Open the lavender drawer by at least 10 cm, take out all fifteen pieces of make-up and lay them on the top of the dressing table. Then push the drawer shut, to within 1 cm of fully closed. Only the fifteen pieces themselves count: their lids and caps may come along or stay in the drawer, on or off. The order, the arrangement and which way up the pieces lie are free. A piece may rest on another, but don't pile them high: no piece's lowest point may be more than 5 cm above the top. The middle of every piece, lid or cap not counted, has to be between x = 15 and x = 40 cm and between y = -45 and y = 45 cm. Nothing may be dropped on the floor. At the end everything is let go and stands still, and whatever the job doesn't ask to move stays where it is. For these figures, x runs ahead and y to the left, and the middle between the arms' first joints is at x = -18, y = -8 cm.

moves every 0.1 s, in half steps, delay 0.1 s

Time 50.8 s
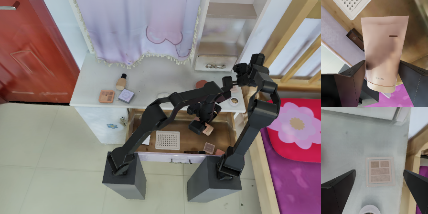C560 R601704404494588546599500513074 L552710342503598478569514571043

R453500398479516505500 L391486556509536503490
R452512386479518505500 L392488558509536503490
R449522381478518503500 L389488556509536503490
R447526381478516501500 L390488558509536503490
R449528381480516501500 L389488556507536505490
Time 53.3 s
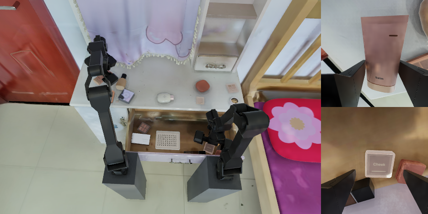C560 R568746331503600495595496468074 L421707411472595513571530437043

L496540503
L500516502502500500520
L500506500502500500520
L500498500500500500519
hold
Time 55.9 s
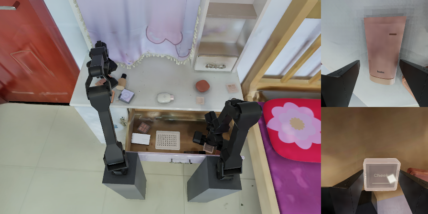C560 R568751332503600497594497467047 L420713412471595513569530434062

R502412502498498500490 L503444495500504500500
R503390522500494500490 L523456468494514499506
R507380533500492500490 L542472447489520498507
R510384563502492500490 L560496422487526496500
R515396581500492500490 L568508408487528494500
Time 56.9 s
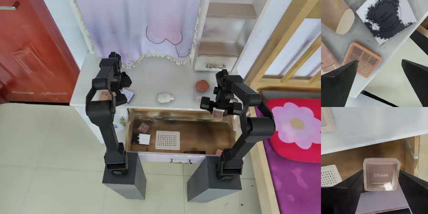C560 R573709364503600497598496479047 L442707380480598507543516411069

R520486616502490500490 L572528404489528494500
R515514581500492498490 L570536406489528494500
R510534549 L568544408491528493500
R503542520500496500490 L563558415491528493500
R501534508 L560566420491528493500
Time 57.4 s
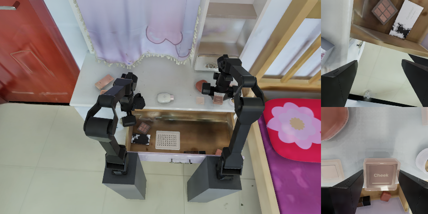C560 R577712384504600497599496485047 L460716357486599502521505402069

R500518500500498500520 L550586433491528493500
R502508500500500500520 L542598443491526491500
R500500500500500500519 L527604463493524493500
L515602479495520495500
L505574491497512496500
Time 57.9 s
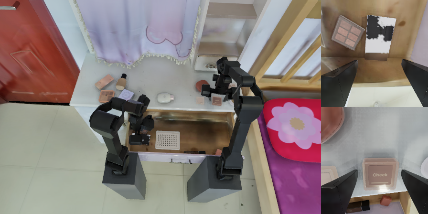C560 R577715385504600497599496485067 L470738343493600498499498400069

L504550497500506498500
L502522498
L500508498
hold
hold
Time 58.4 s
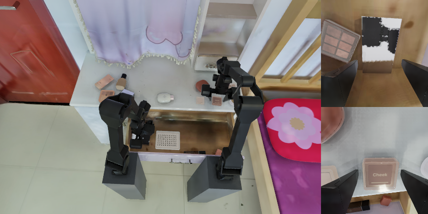C560 R577715385504600497599496485066 L470747343494600497494497400069

hold
hold
L500516500
L502532502499498504500
L502536500
L502532502
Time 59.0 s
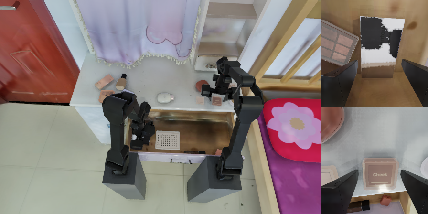C560 R577715385504600497599496485066 L471750342492600497495496400069

L498518500502500500460
L498506500500500500460
L500500500500500500460
L500500498500500500460
L500500498500500500460
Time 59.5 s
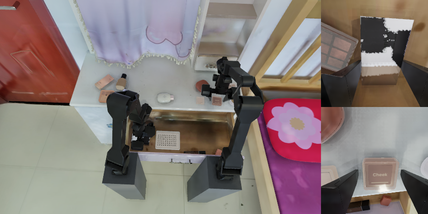C560 R577715385504600497599496485066 L471754343492600497495497400056

L498500498500500500460
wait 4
R500484500 L500484500
R498470500 L500470500
R496454501502498502500 L500436500
R494446499503496504500 L500410502
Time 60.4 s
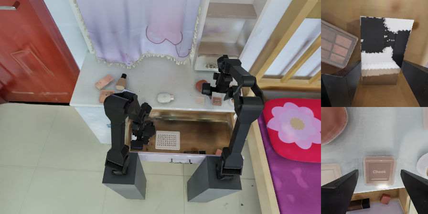C560 R577711385504600497599496486066 L471749343492600497496497400056

R466452491507488509519 L498386512
R437462484512480514519 L495374519
R405480479517474516510 L492372538500498500490
R393492475519472517500 L490376550
R386502472521472517500 L484392576502498500490
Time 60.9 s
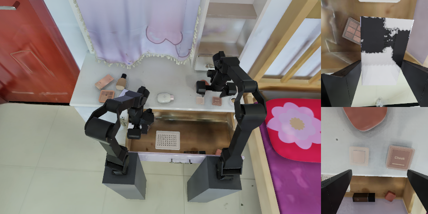C560 R563702381494600506600506501086 L469721348492600496497496400056

R386506472521472517500 L481406594504498499490
R384510472521474515500 L471436608504496501490
R384510474523474515500 L466454615
R384510472522476513500 L437470601
R384510472522476513500 L411476587502498502490
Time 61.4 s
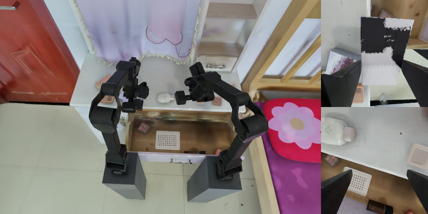C560 R535704374478595521595516526085 L462703373492600499499499400056

R386508473524476512500 L386484559
R386510472526476512500 L377484542
R386512472526476510500 L371488531
R388514471526478510500 L371490529
R393524475528478508500 L371498529
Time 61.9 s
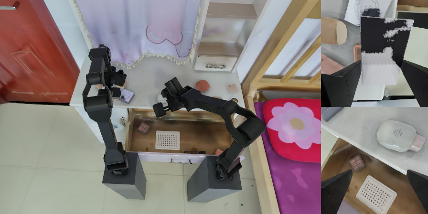C560 R505706367463586534585517549085 L433700385492600499500499400056

R397536474530478507500 L371504527500498500490
R405554477532478507500 L377522526
R414568479532478509500 L384534524
R435588484531482505500 L424556518498500498490
R447600486529482505500 L457566511495500497490
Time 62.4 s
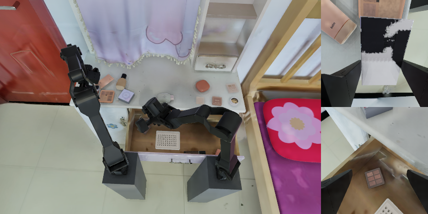C560 R482719361449572547573507568085 L403705391492600498501498400056

R468602493525486504500 L485558506
R484598499523488502500 L495540505
R494574499514492502500 L500518502500500500520
R498550500508496501500 L502506502500500500520
R500524498 L500500500500500500519
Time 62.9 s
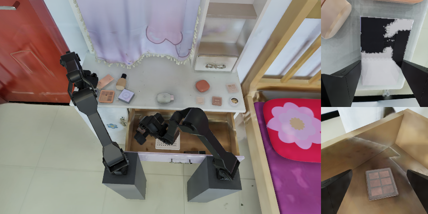C560 R476741359442562553565496576085 L399716392493600496501496400065

R498508500
hold
hold
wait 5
R502516502
R501532504
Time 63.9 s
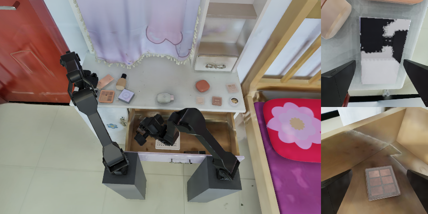C560 R476744359442561554565495576085 L399716392493600496501496400075

R500534502
R500530500
R500516500500500500460
R500506500500500500460
R498498500500500500460
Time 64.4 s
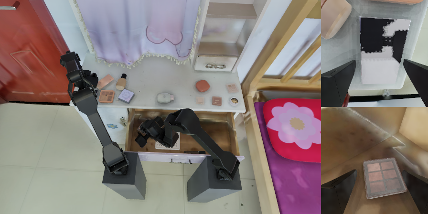C560 R476750359442561554565495576063 L399716392493600496501496400075

R500500498500500500460
R500500500500500500460
R500500500500500500460
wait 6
R500484500
R500466500
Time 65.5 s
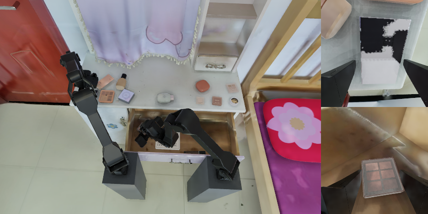C560 R476750359442561554565495576055 L399716392493600496501496400075

R503432491500496498490
R501406482500494498490
R503384483501488496490
R502374488501484494490
R506374515501482494490
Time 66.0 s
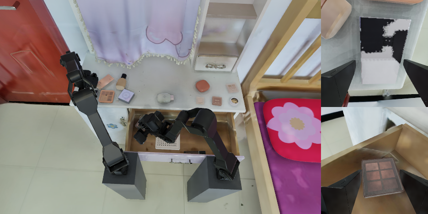C560 R476729357441562551561494579055 L399716392493600496501496400075

R510380537501480494490
R512404575503478493490
R514428601503476493490
R518460615503478493490
R516480611501478494490
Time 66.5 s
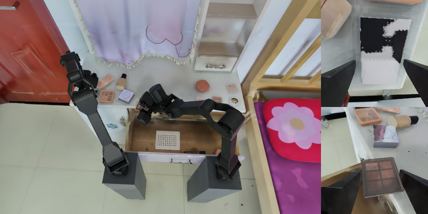C560 R479705374436565541546490588055 L399716392493600496501496400075

R511514579501482496490
R506538550502486498490
R501548516500490500490
R499536506
R500520500500500500520
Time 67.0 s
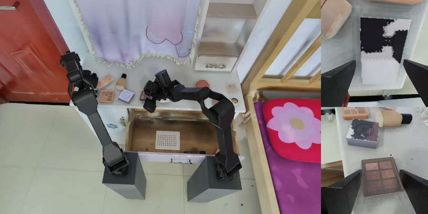C560 R481711388433566533534488593055 L399716392493600496501496400075

R498508498500500500520
R500500500500500500519
hold
hold
hold
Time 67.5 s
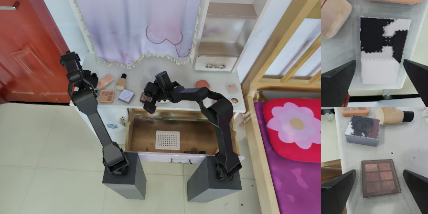C560 R481712388433566533534488593074 L399716392493600496501496400075

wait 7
R500484500
R500466500
R502454500498502498500
R504448497496504499500
R529456481483510497500
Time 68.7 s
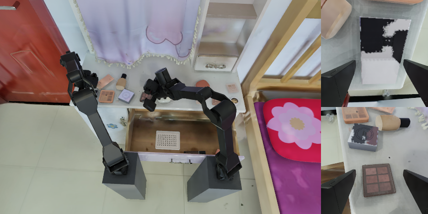C560 R481706388433567533535489593074 L399716392493600496501496400075

R555470465472518492500
R581492451466524489500
R590504441466524489500
R595516436466524489500
R597520438468526487500
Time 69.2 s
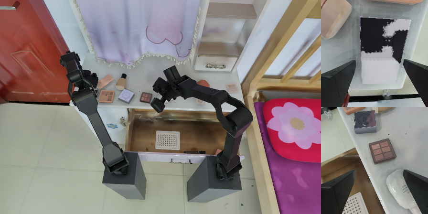C560 R498701377443578525550508586074 L399716392493600496501496400075

R597524436470528487500
R595524438471528486500
R595524438471528486500
R597522438473528484500
R597524436473528484500
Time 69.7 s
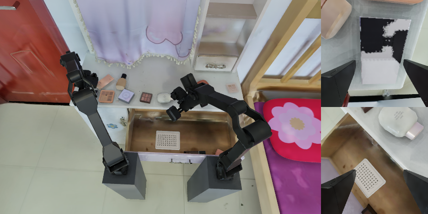C560 R522706362458590515570521568074 L399716392493600496501496400075

R597524436475530484500
R597524438475530482500
R597524438477530481500
R599524436479530481500
R597522436479530481500
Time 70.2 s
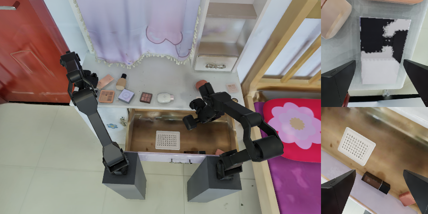C560 R546712346475597504588521543074 L399716392493600496501496400075

R597524438480532479500
R595528438480532479500
R590540439482532477500
R588548443482534477500
R577566449484534474500
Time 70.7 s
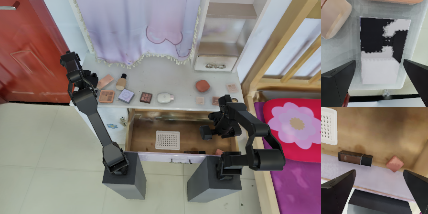C560 R569720331492599492599509513074 L399716392493600496501496400075

R568578457486534474500
R546590470488528478500
R531594481491524479500
R513574492496516486500
R504550499499508494500
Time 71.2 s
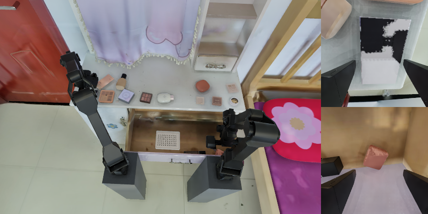C560 R582740323507598482599490488074 L399716392493600496501496400075

R502524500
R500508500
hold
hold
hold
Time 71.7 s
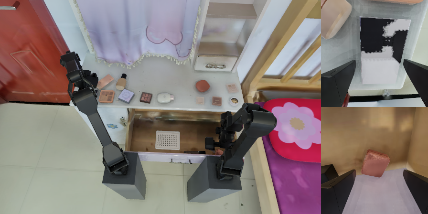C560 R582745323509598481598489486074 L399716392493600496501496400075

hold
R500516498498496500500
R498532498498494500500
R500536498
R500532500
R500518500500500500460
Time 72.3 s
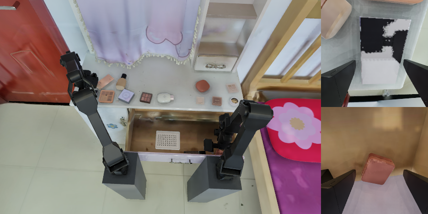C560 R582750322509598480599489489074 L399716392493600496501496400075

R500506502500500500460
R502500500500500500460
R500500502500500500460
R500500500500500500460
R500500500500500500460
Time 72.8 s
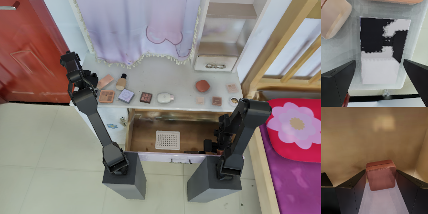C560 R582752322509598480599489489040 L399716392493600496501496400075

R500500498500500500460
hold
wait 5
R500486500
R502470502
R499436504500506500490
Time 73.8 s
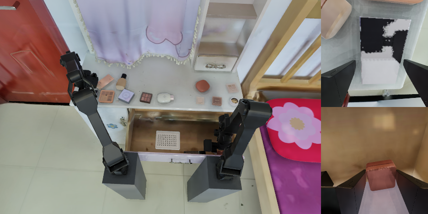C560 R582750322509598480599489489040 L399716392493600496501496400075

R495410507500510500490
R478396528502518500490
R465394546504524501490
R448404569506526501490
R440418578507528503490
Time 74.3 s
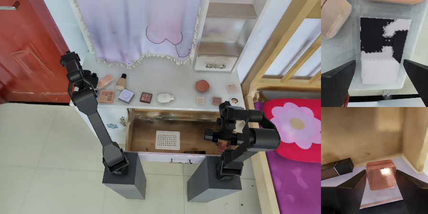C560 R577727328507598479596488476040 L399716392493600496501496400075

R431438590507526503490
R430448592505528503490
R424458597505526503490
R425462599505526503490
R423466599503526504490
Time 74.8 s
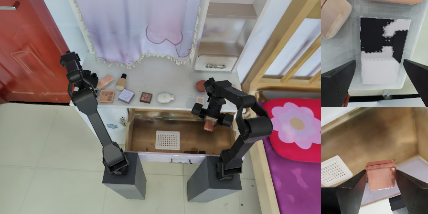C560 R561714351501599483589492455040 L399716392493600496501496400075

R423466601505526503490
R421468600503526504490
R423472599501528504490
R426484595498528502490
R429494590496526501490
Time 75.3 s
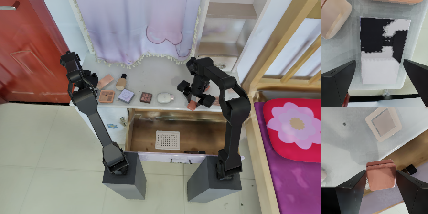C560 R542707376495599485576494435040 L399716392493600496501496400075

R453514560492520499490
R473530535491514497490
R490536514494506499490
R497534507
R500518500500500500520
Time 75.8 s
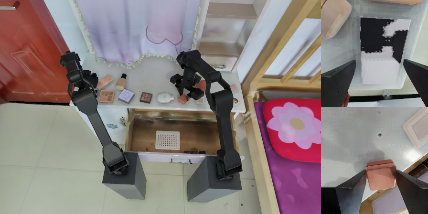C560 R533713386494598479567488427040 L399716392493600496501496400075

R498506502500500500520
R498500502500500500519
hold
hold
hold
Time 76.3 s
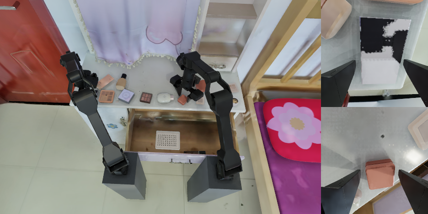C560 R533714387494598479567489427059 L399716392493600496501496400075

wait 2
R500482500 L500482500
R500466500 L502466500
R502454498504498501500 L502452500502496502500
R501450496509496503500 L504448497502492502500
R507466470513484504525 L530458483504478501510
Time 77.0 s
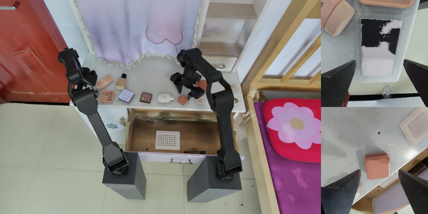C560 R533708386494598481567490427059 L400709392493600496503496400075

R514482447517472505525 L553470465506468501510
R523512417517464503514 L579494451506460499500
R527532401514460502500 L587508446506456499500
R529550392510458498500 L596520442506454499500
R529554392508460499500 L594524443506454499500
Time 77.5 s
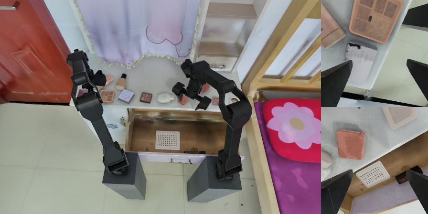C560 R538708369494599492585501447084 L416705382493600498532501405085

R528566398506460499500 L596528440504458499500
R526574407506460497500 L594528441504458499500
R520590420506460497500 L594528441504458499500
R520600432508462497500 L596528442504458497500
R515606453508468497500 L596528440504456497500
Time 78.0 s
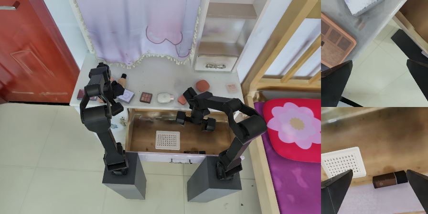C560 R544726346497600496598502479084 L440712367493600499565504424085

R509608470506472497500 L594528441504456499500
R502582488504482499500 L594532441504456499500
R501556496502490500500 L592534443504456499500
R500524500 L587544448504456497500
R502508500 L583554448504456497500
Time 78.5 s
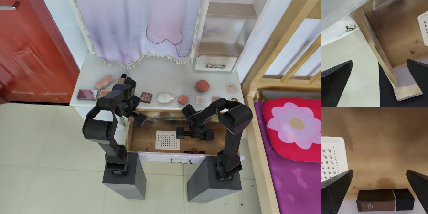C560 R545746341498600500600502496084 L464719352493600500588506453085

L572570454504456499500
L564582459504456499500
L542592473504460497500
L528596483504466497500
L511574492502480500500
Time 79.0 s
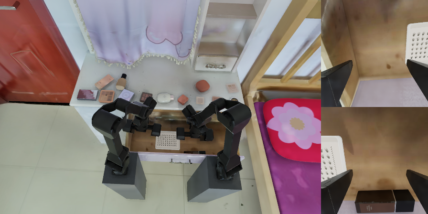C560 R545746341499600500600501496084 L479739343494600501599506488085

L506550497500490500500
L500524498
L498508498
hold
hold
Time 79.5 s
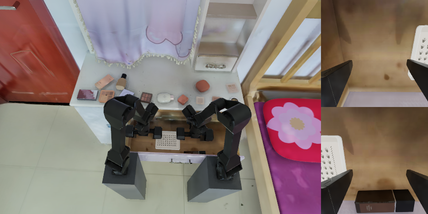C560 R545746341499600500600501496084 L480747342494600501600506495085

hold
hold
R494512503502500500500 L506512501
R487522506 L511522506502498498500
R488532504 L511530506
R492534503 L509532503
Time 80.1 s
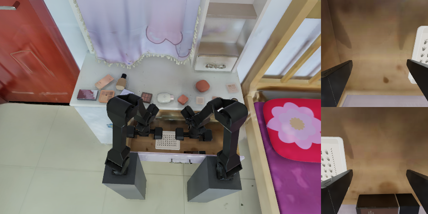C560 R544749341499600501600501497084 L481750343495600501600505495085

R488522500 L512520500
R482508501 L518508501
R480502501 L521500503
R482502499 L520500499
R492502499 L512500500
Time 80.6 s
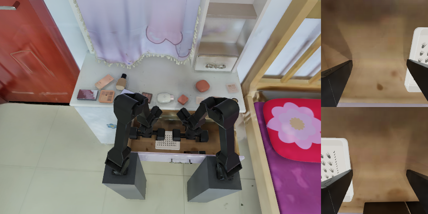C560 R540753342499600501600501497084 L484754342494600501600506496085

R496500499 L506500501
R496500499 L505500503
L505498503
R496500501 L505498503
L507498503
R496500501 L505500503
L503500504
R496500501 L505498503
R494500501 L505498503
R496500503 L505500503
R494486501501500504500 L507484503
R488470502 L511470504
R490440502 L509438507504500497500
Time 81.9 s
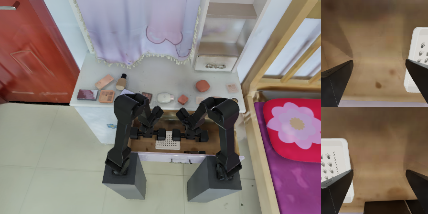C560 R540751341500600501600500496082 L485752342493600501600507496083

R491414506503500504500 L505416505
R492390515505500503500 L505390517506500497500
R490376526507500503500 L504376526506502497500
R487374545509500503500 L501374544508502497500
R485380559509500503500 L499380559510502496500
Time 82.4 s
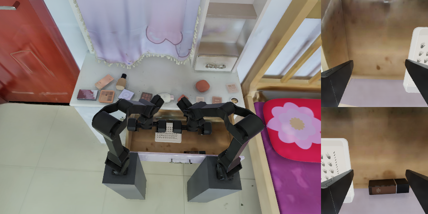C560 R540727345501600503600499495081 L484729346493600504600507496082

R484396579511500502500 L495394582512500496500
R483406594511498502500 L493408596510500498500
R479426611511500502500 L493428610510500498500
R478442617511498502500 L492442617512502498500
R479458623511500502500 L491458623512502498500
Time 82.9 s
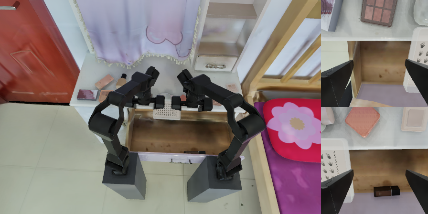C560 R537705367501599512600499495081 L482706369493599513600507497082

R477466625511498502500 L492468627512502498500
R478478627511500502500 L490480629510502496500
R476486627511498502500 L490484629508502497500
R478506617507498503500 L492508617
R480524604 L493522606
